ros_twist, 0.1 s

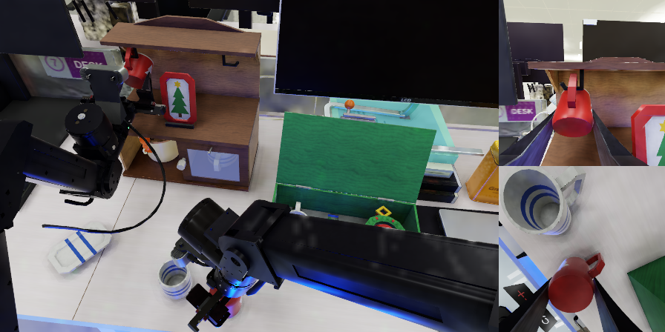R 216 63 47, 14 22 -97, 85 -53 0, 54. L 569 302 221, 96 -5 26, -5 -100 0, 54. Camera -17 -6 607, 68 8 -72, 12 -99 0

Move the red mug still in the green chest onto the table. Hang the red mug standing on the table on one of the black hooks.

right_twist: {linear: {x: 0.000, y: 0.000, z: 0.000}, angular: {x: 0.00, y: 0.00, z: 0.00}}
right_gripper: {position: 0.044}
left_twist: {linear: {x: -0.001, y: 0.001, z: -0.016}, angular: {x: 0.00, y: 0.00, z: 0.00}}
left_gripper: {position: 0.043}
